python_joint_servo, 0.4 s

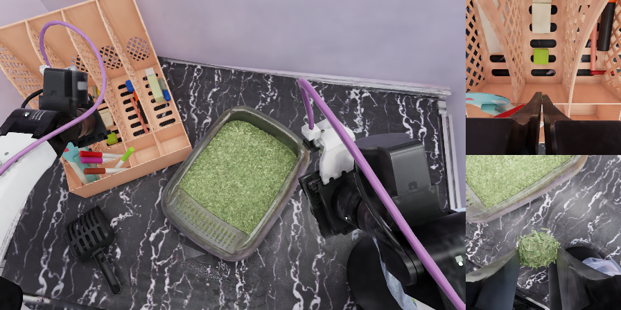R joints 24 99 110 -71 -6 -10, 344 -139 267, 41 28 -87, 59 -81 2, 44. L joints 3 113 94 -43 -15 -24, 460 360 121, 44 27 -85, 52 -86 0, 0. Camera 229 2 775, 33 5 -94, 15 -99 0
right.servo_j([0.418, 1.727, 1.912, -1.237, -0.099, -0.182])
right.gripper.move(0.044)
left.servo_j([0.058, 1.969, 1.649, -0.754, -0.254, -0.423])
left.gripper.move(0.000)

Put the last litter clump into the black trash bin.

right.servo_j([0.196, 1.388, 1.811, -1.300, 0.033, 0.072])
right.gripper.move(0.000)
